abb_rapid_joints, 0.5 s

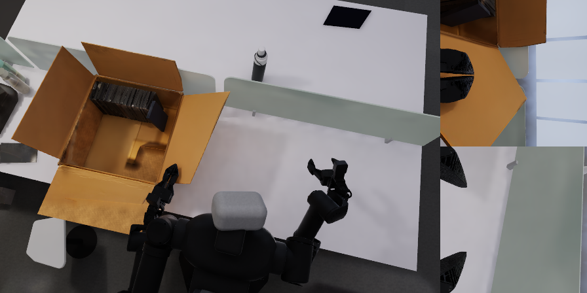R joints -3 -7 -18 -133 36 71 68, 477 -335 237, 77 23 -60, 26 -96 -3, 92. L joints 75 1 24 -151 23 -9 -16, 270 303 317, 98 -11 -14, -11 -99 -1, 0. Camera 12 3 1624, 29 9 -95, 23 -97 -3
T_ROB_R: MoveAbsJ [-2.9,-6.9,-17.5,-133.4,36.1,71.5,68.0], vmax, fine, tool0;
T_ROB_R: g_MoveTo 92.4;
T_ROB_L: MoveAbsJ [75.1,1.1,24.4,-150.5,22.8,-8.7,-16.3], vmax, fine, tool0;
T_ROB_L: g_MoveTo 0.0;

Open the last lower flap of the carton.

T_ROB_L: MoveAbsJ [73.3,7.0,11.6,-146.1,13.8,-9.3,-3.4], vmax, fine, tool0;
